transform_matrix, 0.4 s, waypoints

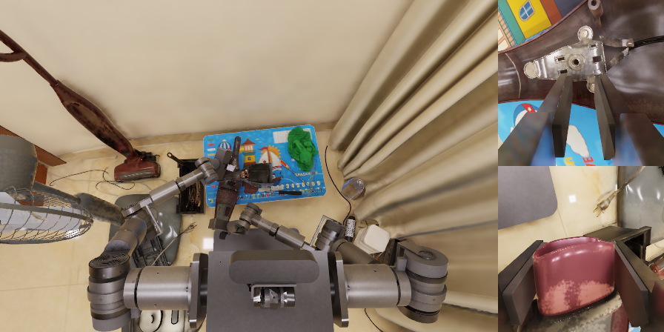R 220 186 17, 8 40 -91, 17 90 41, 37. L 524 136 60, 26 -32 -91, -86 36 -37, 13. Camera 56 42 1448, 32 0 -95, -1 -100 0
right matrix: -0.983 0.167 0.077 0.220 0.184 0.896 0.403 0.186 -0.001 0.410 -0.912 0.017; gripper: 0.037
left matrix: -0.450 -0.856 0.257 0.524 -0.875 0.363 -0.321 0.136 0.182 -0.369 -0.911 0.060; gripper: 0.013

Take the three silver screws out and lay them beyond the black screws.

right matrix: -0.982 0.171 0.076 0.220 0.187 0.898 0.399 0.184 0.000 0.406 -0.914 0.015; gripper: 0.034
left matrix: -0.441 -0.863 0.247 0.520 -0.877 0.355 -0.325 0.132 0.193 -0.360 -0.913 0.054; gripper: 0.012
